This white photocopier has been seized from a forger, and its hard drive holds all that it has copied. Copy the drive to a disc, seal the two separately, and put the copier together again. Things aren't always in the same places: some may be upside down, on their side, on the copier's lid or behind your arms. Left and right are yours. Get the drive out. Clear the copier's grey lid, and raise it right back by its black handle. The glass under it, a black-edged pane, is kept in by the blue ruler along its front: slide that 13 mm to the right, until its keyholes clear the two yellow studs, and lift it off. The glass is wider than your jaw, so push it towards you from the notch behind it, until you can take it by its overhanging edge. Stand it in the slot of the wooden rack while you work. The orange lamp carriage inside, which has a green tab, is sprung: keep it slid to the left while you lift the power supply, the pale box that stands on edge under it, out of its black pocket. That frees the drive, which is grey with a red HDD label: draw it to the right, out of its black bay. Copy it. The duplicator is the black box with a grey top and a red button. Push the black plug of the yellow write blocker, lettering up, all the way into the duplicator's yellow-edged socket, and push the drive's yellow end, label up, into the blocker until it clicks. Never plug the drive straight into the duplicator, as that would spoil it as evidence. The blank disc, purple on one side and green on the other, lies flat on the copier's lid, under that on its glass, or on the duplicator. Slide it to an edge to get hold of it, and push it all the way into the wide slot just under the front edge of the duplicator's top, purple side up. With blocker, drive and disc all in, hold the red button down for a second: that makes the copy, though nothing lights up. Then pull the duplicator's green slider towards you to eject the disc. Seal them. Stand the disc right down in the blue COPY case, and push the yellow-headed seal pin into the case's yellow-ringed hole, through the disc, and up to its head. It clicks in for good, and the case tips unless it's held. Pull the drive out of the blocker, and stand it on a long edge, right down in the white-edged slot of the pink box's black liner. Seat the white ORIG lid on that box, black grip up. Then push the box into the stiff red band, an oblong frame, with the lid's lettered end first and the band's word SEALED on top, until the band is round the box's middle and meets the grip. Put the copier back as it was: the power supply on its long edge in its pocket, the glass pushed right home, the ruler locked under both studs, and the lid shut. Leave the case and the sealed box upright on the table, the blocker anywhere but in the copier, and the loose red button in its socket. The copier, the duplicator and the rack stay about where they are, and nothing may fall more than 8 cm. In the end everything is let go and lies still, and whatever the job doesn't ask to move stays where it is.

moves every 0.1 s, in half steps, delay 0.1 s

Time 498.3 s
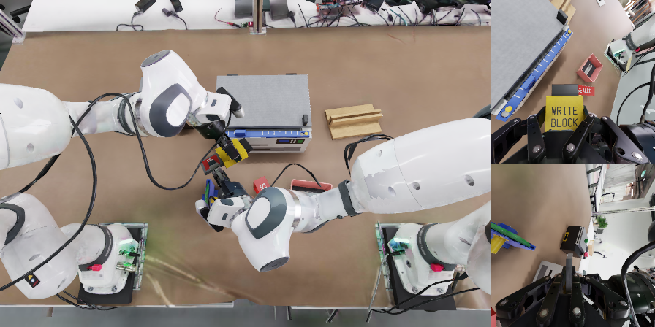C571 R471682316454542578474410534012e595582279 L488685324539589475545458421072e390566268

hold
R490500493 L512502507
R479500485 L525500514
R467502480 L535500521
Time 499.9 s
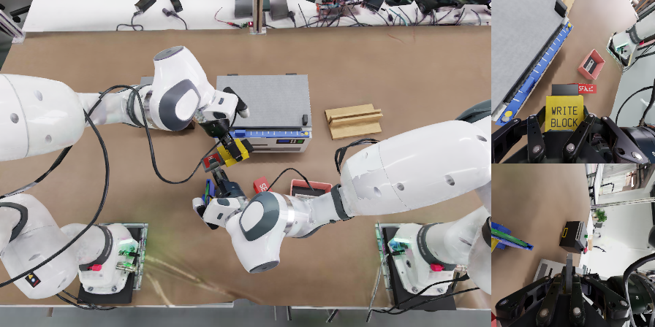C571 R471684318460541582477409534012e592585280 L489688326534590471543458420072e394568272

R411486430496482499490 L585476542505488488490
R413486429496482499490 L585474542505488488490
R413484429496482499490 L585474542505488488490
R413484429496482499490 L584474540505488488490
R413484429496482499490 L584474540505488488490
R413484429496482499490 L584474540505486488490
R406486425495478497490 L590474545506484486490
R401486422493474498490 L595474548508480483490
R396486419491470498490 L600472551509478479490
R390486415491464496490 L605472555510474476490
R390486415491464496490 L605472553510476476490
R390484415491466498490 L607470553510476476490
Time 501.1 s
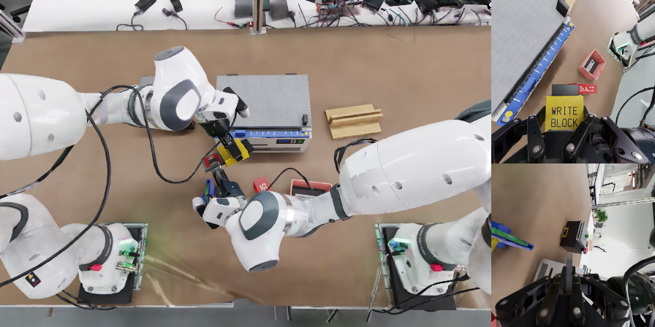C571 R471685319460542582476409534013e592586280 L489689326534590472544458420072e395568273

R392480414492468500490 L606466551510480478490
R392478414492470502490 L607466548510480478490
R392478414492470502490 L607464548510480478490
R392478412492470502490 L607464548510480478490
R392478412492470502490 L607464548510480478490
R392478412492470502490 L607464548510480478490
R392478412492470502490 L607464548510480478490
R387478409492466502490 L612464551510480476490
R387478409492466502490 L612464551510480476490
R387478409492466502490 L612464551510480476490
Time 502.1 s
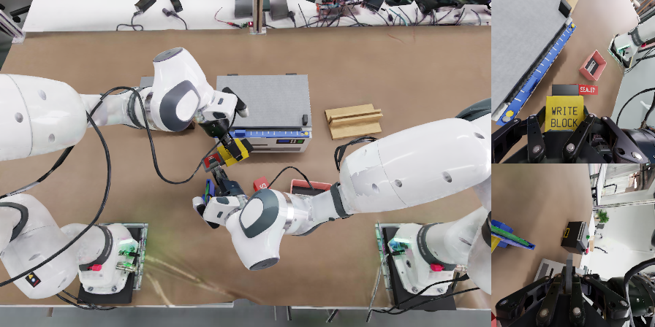C571 R471685319460542581474410535012e592586281 L489689327535590472545458421072e395568273

R387476409492466502490 L613464553510480476490
R387476409493468504490 L612464551512480476490
R387476409493468504490 L612462551512480476490
R387476409493468504490 L612462551512480476490
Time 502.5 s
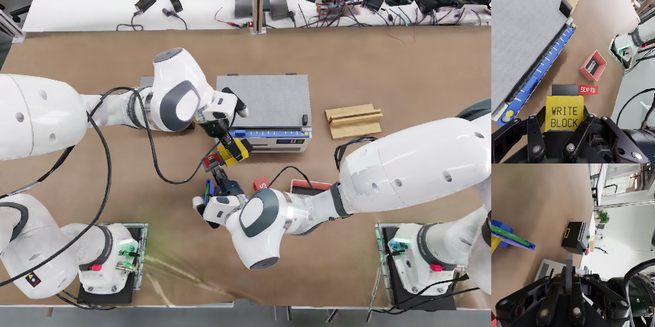C571 R471686319460543581474410535012e592586281 L489689327535590472545458421072e395568273

R387476409493468504490 L612462551510482476490
R386476408493468504490 L612462549510482476490
R386476408493468504490 L612462549510482476490
R386476408493468504490 L612462549510482476490
R386476408493468504490 L612462549510482476490
R386476408493468504490 L612462549510482476490
R386476408493468504490 L612462549510482476490
R500500500500500500490 L500500500500500500490
hold
R507500504 L492500494
R507500504 L492500494
R502500501500498500490 L498500499501500498490
R497500497500494500490 L502500501501498496490
R492500494499492502490 L507500504503498495490
R487500491499490502490 L512500507504496493490
R482500487499488502490 L519498509506496490490
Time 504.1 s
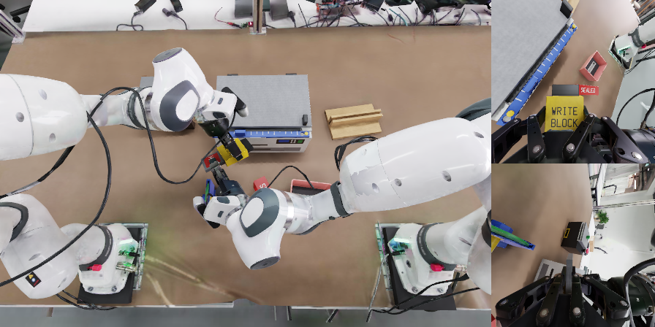C571 R471686319459542581475410535012e592586281 L489689327535590473545458421072e395568273

R481500485496488501490 L521498509506496490490
R481500485496490501490 L521498507504498491490
R481498485496490501490 L523496506504498491490
R483498484496492501490 L523496506504498491490
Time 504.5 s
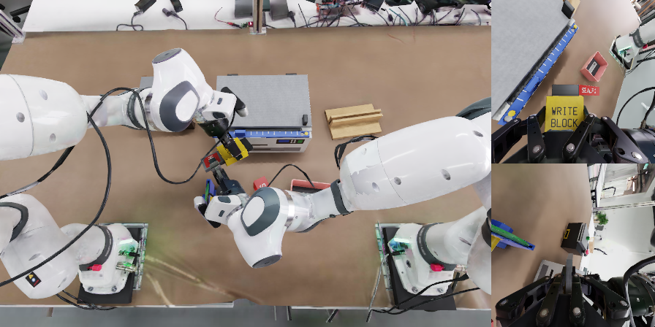C571 R471686320458542580475409534012e592586281 L489690328535590473546459421072e395568273

R483498484496492501490 L523496506504498491490
R483498484496492501490 L523496506504498491490
R483498484496492501490 L523496506504498491490
R483498484498492501490 L522496504504498491490
R486498487498494501490 L515498502502500491490
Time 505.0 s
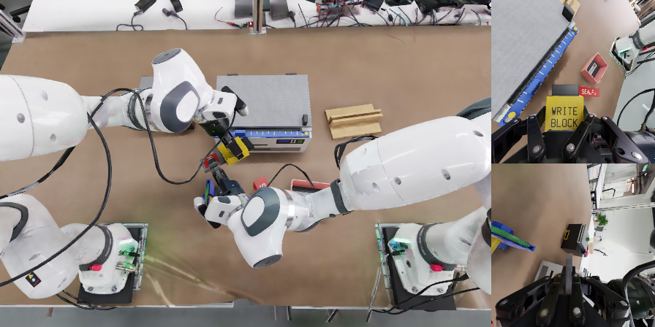C571 R470686319457542580474409534012e592586281 L490689328537590475546459421072e395568273

R491498492 L509500502
R493496496
R496496499 L498504501
R497494503 L494504502
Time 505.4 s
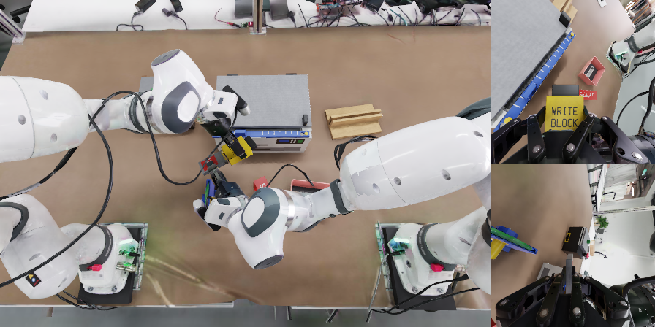C571 R469686317455543578474410534012e592586281 L492689328540588475545458421072e395568273

R499494504 L495506504
R499496502 L494506502
L494506502
L496504499
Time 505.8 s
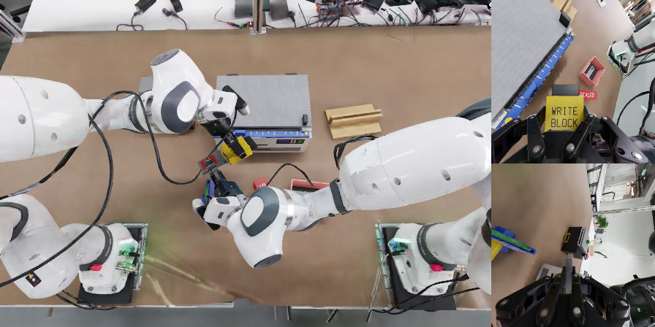C571 R468686318455543578474410534012e592586281 L492689328540588475544458421072e395568273

L496504499
hold
hold
hold
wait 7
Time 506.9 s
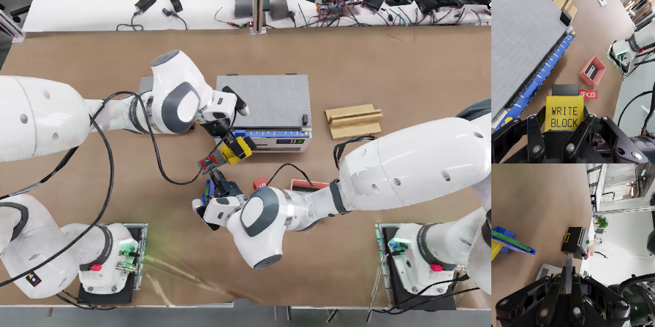C571 R468686317455542578474410534012e592586280 L491689328540588475544458421072e395568273

R487500489
R471500477498502499490
R478504452492506500490 L515492508
R489512432485512498490 L528486517
R512522418479516498490 L520476519501500498490
R527526411474520497490 L510470520503500495490
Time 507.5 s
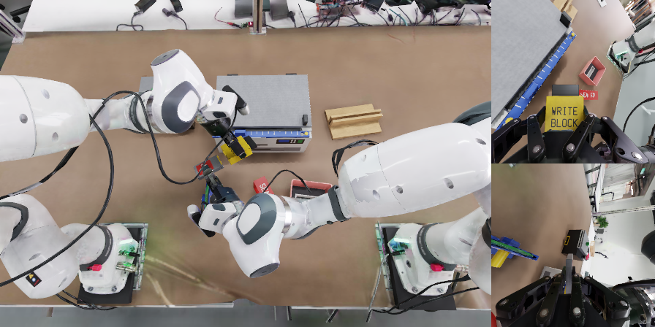C571 R466684311455544577476410538012e591586279 L492689329540588475544458421072e395568273

R535524419474520497490 L499470517503498495490
R547520424475520499490 L471466516504498493490
R558516427475520499490 L451460516505498488490
R570514426475522501490 L431456513506498486490
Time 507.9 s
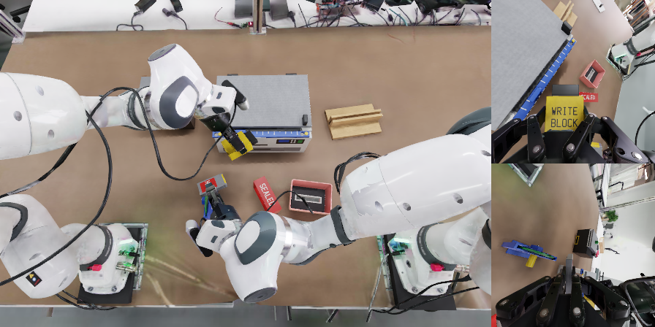C571 R469687298461554574478416550012e591585276 L492686332542588478544459420072e394567272

R560508450484518501490 L442464502505498488490
R569506451484516501490 L433470498506496490490
R579508450480518502490 L427476498506496490490
R590510443476520503490 L416482505507494490490
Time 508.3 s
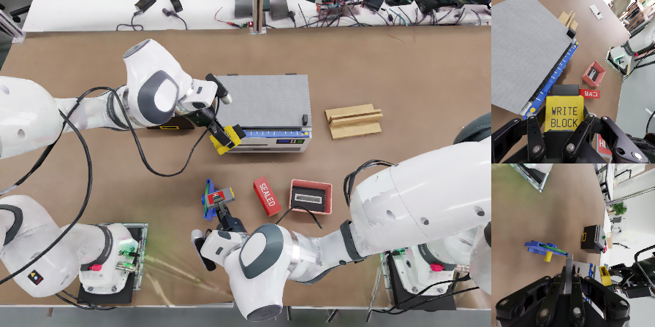C571 R476689289466561571482421559012e593582274 L483682335546587481542460419072e388566268

R578506453480516502490 L428486504506494492490
R582504460480516502490 L426494504507494494490
R588506465476516503490 L424500503508494498490
R598508464473518501490 L416508505508492500490
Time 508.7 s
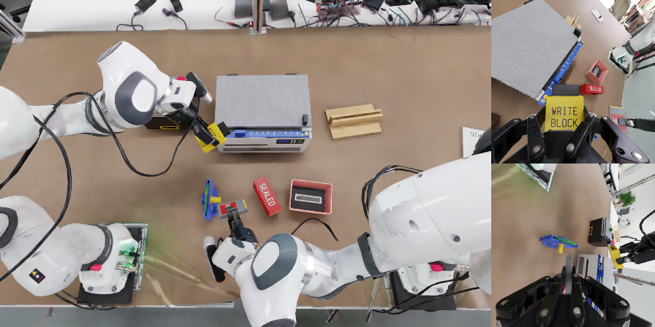C571 R485690281471568567487427567012e598578271 L471683337548586485543462418072e382565263

R582506475478516502490 L432506503506494500490
R586502482480516502490 L430514501509494502490
R590504487478516502490 L427522500510494506490
R597506489473516501490 L417530501511492509490
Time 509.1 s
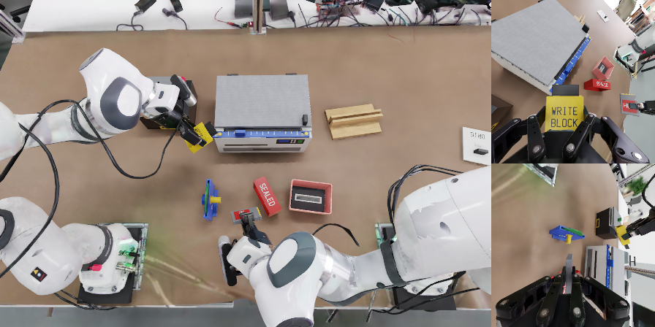C571 R496692277475575561491436576012e606574268 L460686339548587490546465419072e378565260

R581502493480514502490 L431524499509494508490
R583498508479512500490 L433530498510494512490
R587500515479512498490 L433538498512494513490
R593502521474512497490 L429550497513494517490
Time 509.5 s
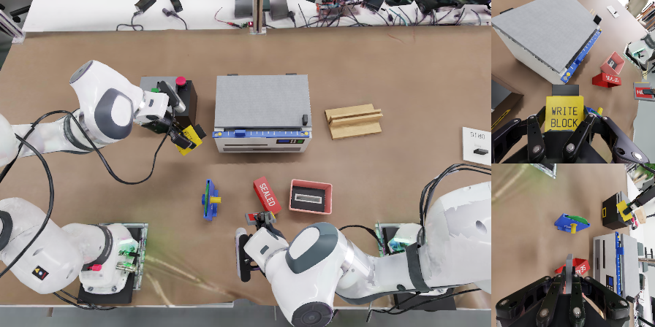C571 R506693276479582552498446584012e614570263 L451692340545589496552471420072e376565258

R577498522481510499490 L443540496511496516490
R576498534481508499490 L447548496511496516490
R579500542479508498490 L454556499511496518490
R586504553474510497490 L452570501512494521490
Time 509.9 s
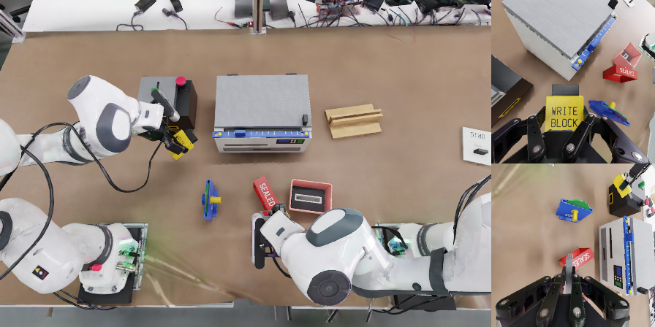C571 R517695279483589542501457590012e623567257 L442700339538592503557479420072e377565259

R569502545481508499490 L463560500509496518490
R568504547481508499490 L473566501507496519490
R568510543476508496490 L482570503507494517490
R573514544472508496490 L485578504507494517490
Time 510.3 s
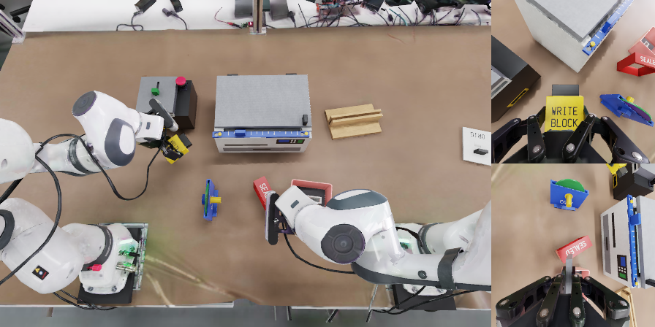C571 R528696287487594532505468595012e630566253 L435709339529595509560489421072e381565262

R576520547469508492490 L490586503507494517490
R579526544469506492490 L494590502507494519490
R563524530475504493490 L503572503506496515490
R559526517474504491490 L512564507503498510490
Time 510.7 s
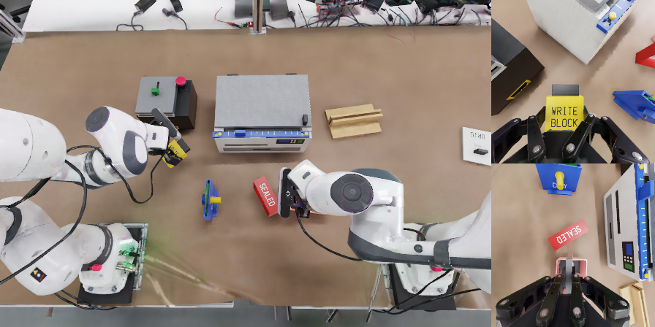C571 R538700296491598518508483598012e633566255 L430720339521597514564497423072e389567271

R553528504476504490490 L518554512502500506490
R545526496478504490490 L519542515
R540526493478504490490 L517540516
R533526491481502491490 L515538516
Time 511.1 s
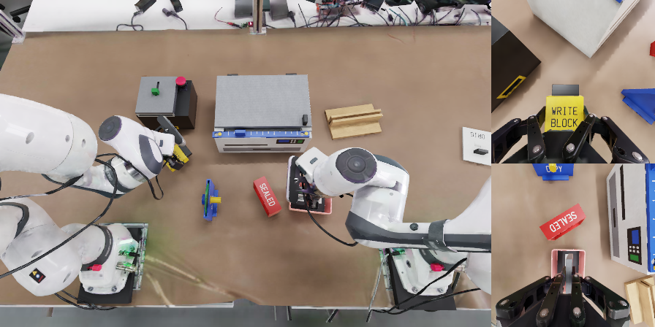C571 R546703299495600509511492599012e634566257 L430727338517597515564501423072e398570278

R526526488483502492490 L515534515
R517522487486500494490 L515532515
R508520485488500495490 L515530515
R502516485491500496490 L515526515
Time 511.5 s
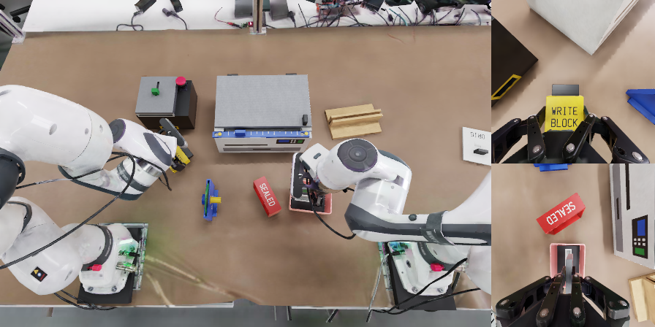C571 R550704300498600504512496599012e635566258 L430732338517597515564501423072e402572283

R500516485491500496490 L513524515
R500516485491500496490 L513524515
R500514485493500496490 L512522513
R497512490493500498490 L510518514
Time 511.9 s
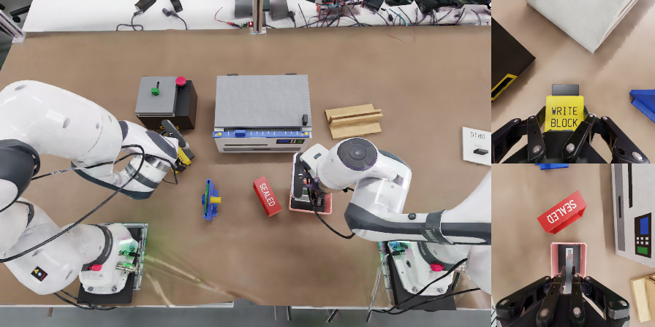C571 R550705299499600502512498599012e634566258 L431735338517597515563501423072e405574287

R494508493 L510512514
R493504498 L508508514
R494500502 L508504514
R494498502 L508502514
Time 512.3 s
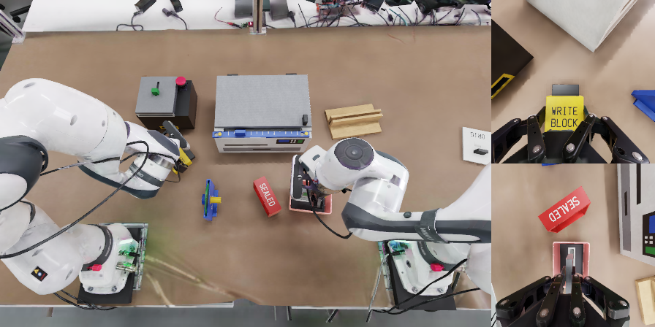C571 R550707298500600500512500599012e633566259 L431736338517597515563501423072e406576288

R498496501 L508502514
L507504510
L504504507
L501504504
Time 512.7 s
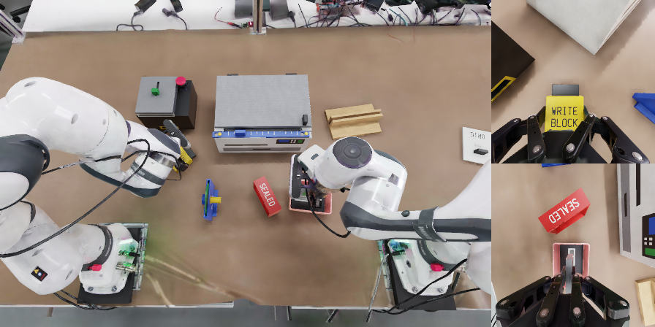C571 R550707298500600499512501599012e632566259 L432736340517597515564501423072e406576289

hold
hold
hold
hold
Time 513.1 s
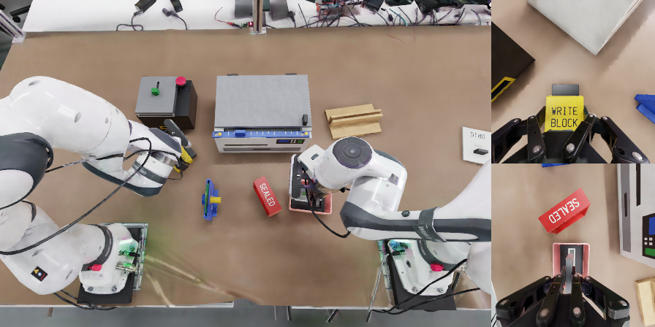C571 R550707298500600499512501599012e632566259 L432737340517597515564501423072e407576290

L499498498500500500514
L499498498500500500513
L499498498500500500513
L501498498500500500508
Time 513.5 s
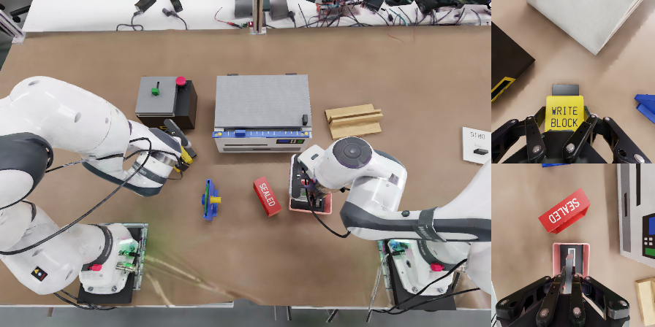C571 R550707298500600499512501599012e632566259 L432736340517597515564501423077e407576290

L501500498
hold
hold
hold
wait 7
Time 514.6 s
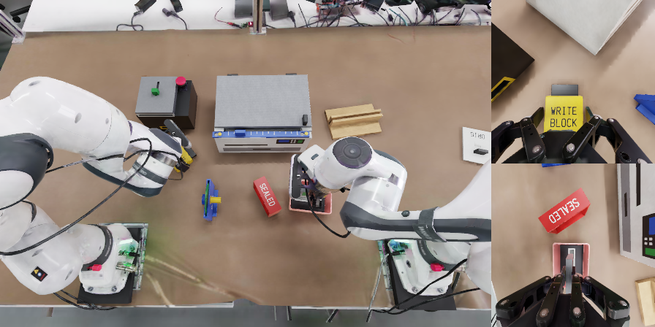C571 R550707298500600499512501599012e632566259 L432737340517597515564501423085e407576289

hold
R506518500499500496490 L495482497
R510536499497502490490 L492466494
R510550499497502488490 L489450491
R505558503496504487490 L487440485
R500556506499504488490 L486442479
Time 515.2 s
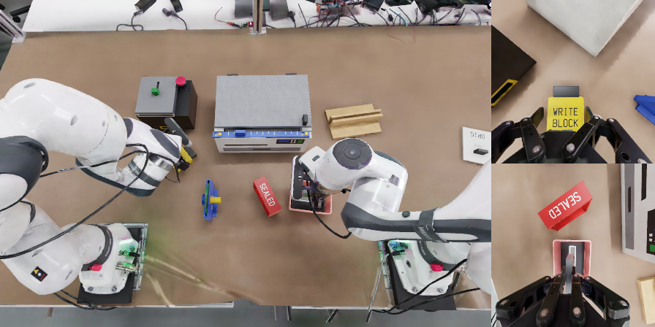C571 R552708297502600498512502599012e632566260 L432734341516597515564502423085e405575287

R494556510500504492490 L485448477
R487552514502502493490 L487458477
R482548518 L490466478
R482540518 L492476479
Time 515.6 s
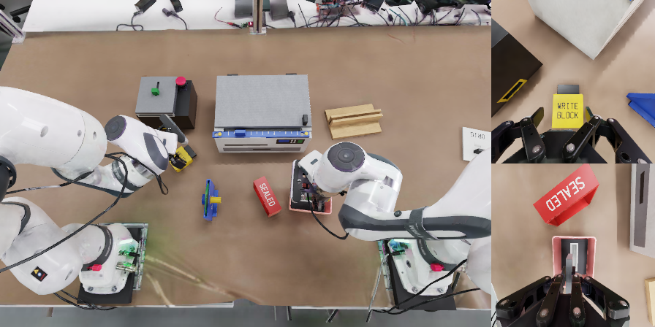C571 R554713296505600497512503599012e629566262 L431728341516597517564503423085e400571281

R480538518 L496484480
R481538520 L499490482
R483540519 L501492483
R483542519 L502494485
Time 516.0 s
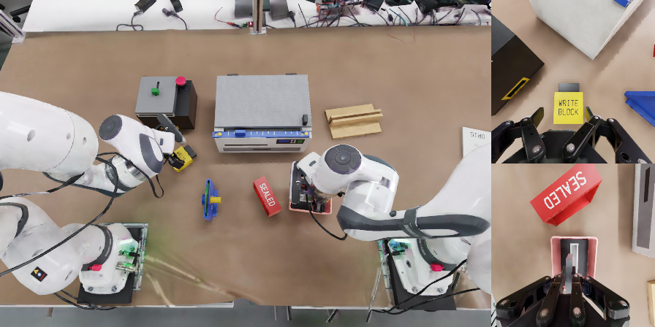C571 R554716296506600497512503599012e626567264 L430726340517597517564502423085e397570279

R483538519 L502492485
R485534519 L501492487
R483528519 L502492491
R483524519 L501494496
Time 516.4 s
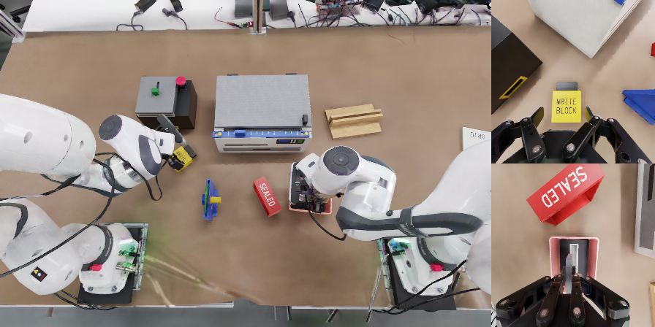C571 R554718296506600497512503599012e625567266 L430726338517597515564501423085e397569278

R483524519 L502496499
R485524519
R487524514
R493522506 L501504502
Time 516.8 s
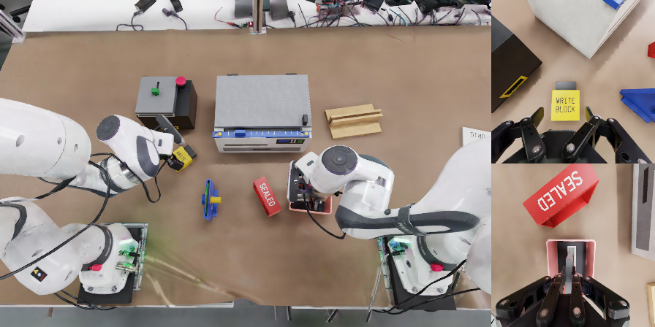C571 R552718298506600498513501599012e623568267 L430725338517597515564501423085e395569276

R498518499 L501504502
R499510496 L501504502
R500502494 L501504502
R503496495 L501504502
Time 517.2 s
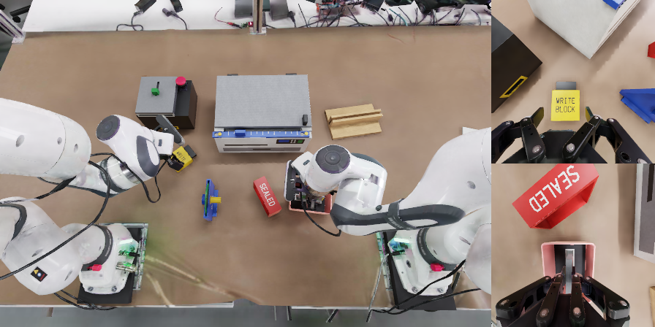C571 R551721298507600497514502599012e620569270 L430725338517597515564501423085e395569276

R503492497 L501504502
R504492499 L501504502
R504492501 L501504502
R504492501 L501504502
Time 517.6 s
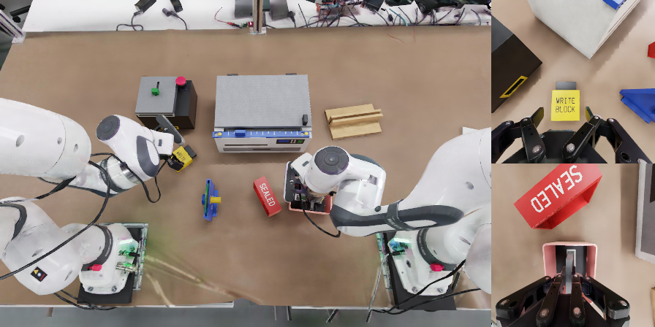C571 R551722298507600497513502599012e620569270 L430725338517597515564501423085e395569276

R504492501 L501504502
R504492501 L501504502
R504492501
R506494500
R506496498
R508498498 L501500504
R508500498 L503500503
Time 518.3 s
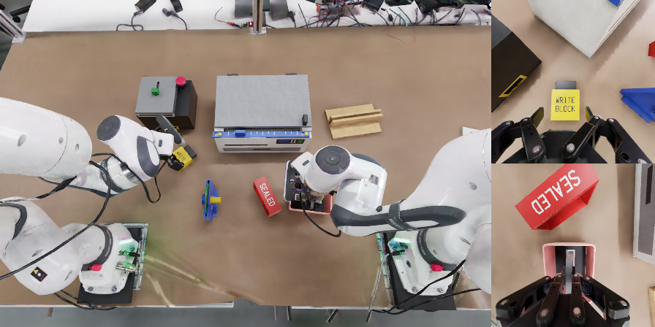C571 R551721298506600498513501599012e620569270 L430726337517597515564501423085e396569276

R506500498 L501498504
R504500499
hold
hold
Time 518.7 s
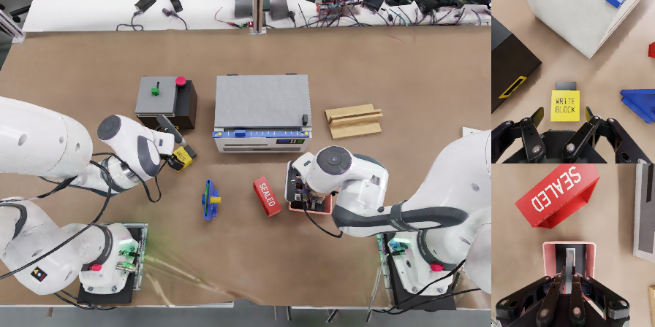C571 R552721298507600498513501599012e621569269 L430725338517597515564501423085e396569277

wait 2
R498504499
R498510499499500502490
R496514499
R496520499
R489520499
R484522501
R480522502
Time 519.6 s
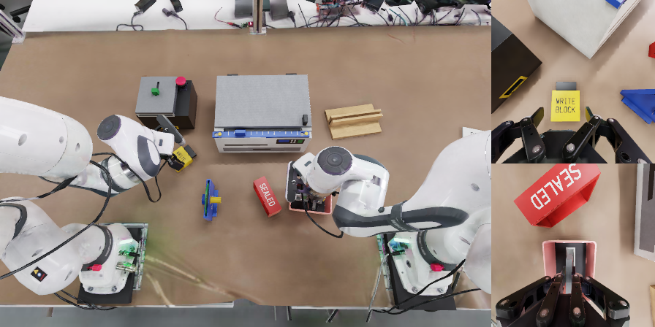C571 R552721298507600498514501599012e621569269 L430725338517597515564501423085e396569277

R475524501
R477528500498500507490
R477534500497500511490
R483538499498500515490
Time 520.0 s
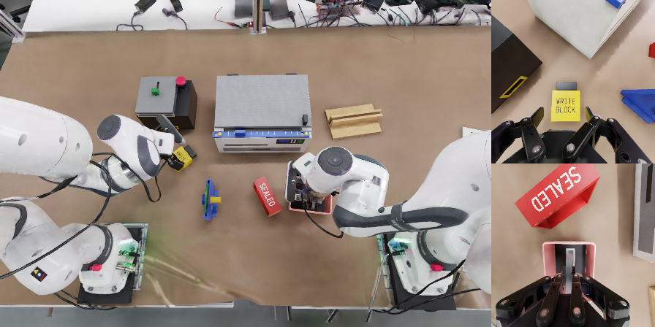C571 R551721298505600499513501599012e621569269 L430725338517597515564501423085e396569277

R491542496499500517490
R495540495498500515490
R496538495498498513490
R495536495496498509490
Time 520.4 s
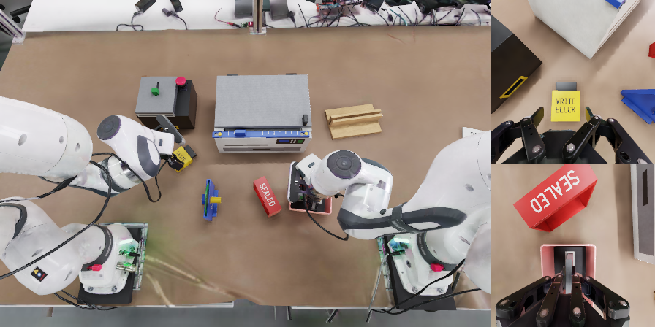C571 R551724298498600500514500599012e620569270 L430725338517597515564501423085e396569277

R495538497494498508490
R495538497493498506490
R493538498495498505490
R493534496495500505490
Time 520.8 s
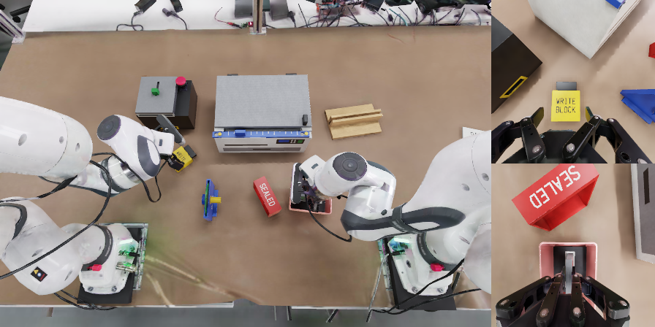C571 R551726298495600501513500599012e619569271 L430725338517597515564501423085e396569277

R491530496495500504490
R491526498
R492522500
R491522498
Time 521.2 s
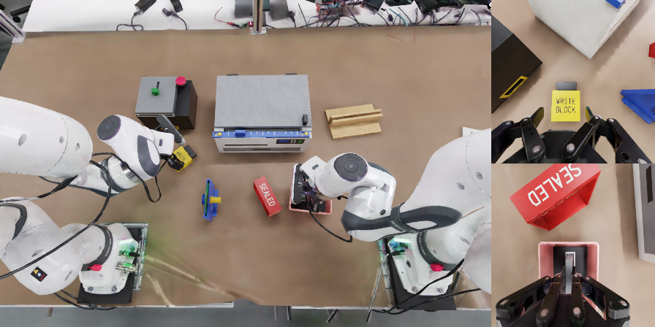C571 R552727298494600500514501599012e618570272 L430725338517597515564501423085e396569277

R491522498
R491520498
R492516500
R492512500
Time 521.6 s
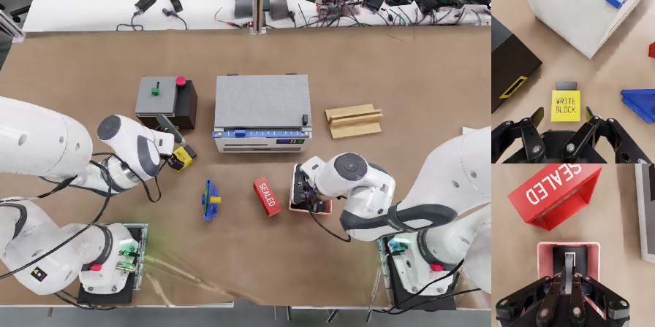C571 R551728298493600499514502599012e617570273 L430725338517597515564501423085e396569277

R492512500
R498506501
R502500499
hold
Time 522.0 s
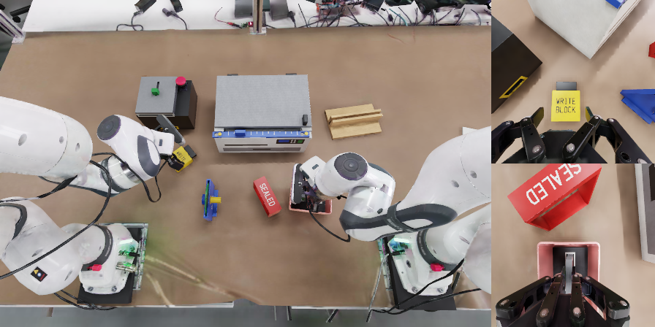C571 R551728298493600499514502599012e617570273 L430725338517597515564501423085e396569277

hold
R502500499500500500514
R502500499500500500509
R502500499500500500509
